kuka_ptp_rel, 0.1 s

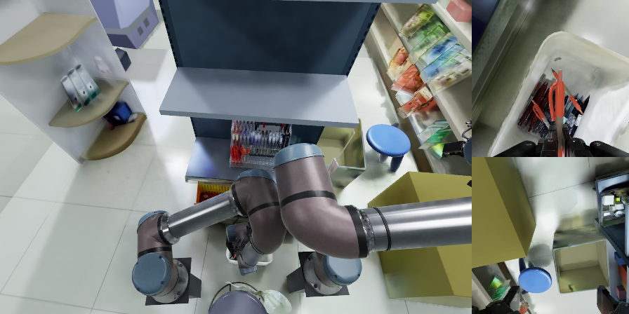R joints 0 -115 102 -89 -65 -63, 243 -661 432, 43 -21 -88, 42 91 -1, 87. L joints 11 -22 123 -185 -90 -189, 207 -48 -329, -2 12 -99, -93 -36 -3, 8. Camera -102 23 998, 57 -1 -82, -4 -100 -2

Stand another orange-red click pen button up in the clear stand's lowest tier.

R: GRIP(87.5)
L: PTP_REL {A1 -1.04, A2 -3.53, A3 1.82, A4 -0.23, A5 4.00, A6 -3.74}
L: GRIP(0.2)
